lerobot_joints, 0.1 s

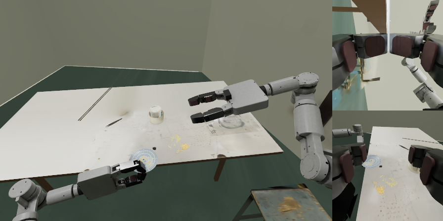R joints -41 78 107 -57 70 114 -82, 613 -112 226, 3 94 -34, 100 -3 0, 101. L joints -89 -104 66 -98 -78 97 -2, 465 85 4, 32 -95 0, -1 0 100, 4. Torso joints 169. Base. Camera 59 2 659, 79 0 -62, 0 -100 -1
{"right_j1.pos": -41.4, "right_j2.pos": 77.6, "right_j3.pos": 107.0, "right_j4.pos": -57.5, "right_j5.pos": 70.1, "right_j6.pos": 114.3, "right_j7.pos": -82.0, "right_grip.pos": 100, "left_j1.pos": -88.7, "left_j2.pos": -104.4, "left_j3.pos": 66.1, "left_j4.pos": -98.1, "left_j5.pos": -77.9, "left_j6.pos": 96.7, "left_j7.pos": -2.2, "left_grip.pos": 4, "t1.pos": 168.8, "forward.pos": 0.0, "left.pos": 0.0, "turn_left.pos": 0.0}

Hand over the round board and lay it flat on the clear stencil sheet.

{"right_j1.pos": -41.4, "right_j2.pos": 77.6, "right_j3.pos": 107.0, "right_j4.pos": -57.5, "right_j5.pos": 70.1, "right_j6.pos": 114.3, "right_j7.pos": -82.0, "right_grip.pos": 100, "left_j1.pos": -88.5, "left_j2.pos": -104.6, "left_j3.pos": 66.2, "left_j4.pos": -100.2, "left_j5.pos": -77.7, "left_j6.pos": 96.9, "left_j7.pos": -4.2, "left_grip.pos": 4, "t1.pos": 168.8, "forward.pos": 0.0, "left.pos": 0.0, "turn_left.pos": 0.0}
